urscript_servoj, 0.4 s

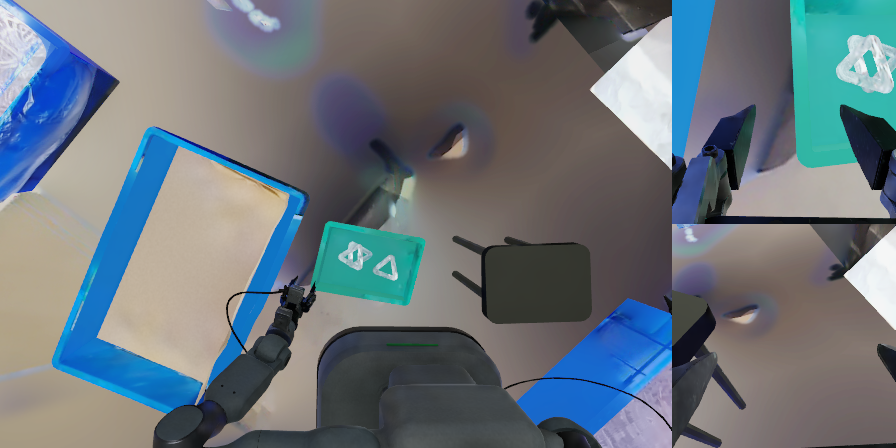R joints -126 39 109 92 42 -22 -75, 295 -584 542, 73 38 -57, 46 -89 0, 101. L joints 10 -2 98 -113 -76 -13 -11, 228 327 164, 48 -28 -83, -27 -95 16, 55. Camera 548 275 1615, -10 -3 -99, 0 -100 3
servoj([-2.2054, 0.6847, 1.9056, 1.6029, 0.7266, -0.3900, -1.3013]) # right
rq_move(0) # right
servoj([0.1661, -0.0271, 1.7108, -1.9649, -1.3231, -0.2227, -0.1919]) # left
rq_move(116) # left

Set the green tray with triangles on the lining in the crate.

servoj([0.1716, -0.1733, 1.7058, -1.8715, -1.4372, -0.2303, -0.1933]) # left
rq_move(113) # left
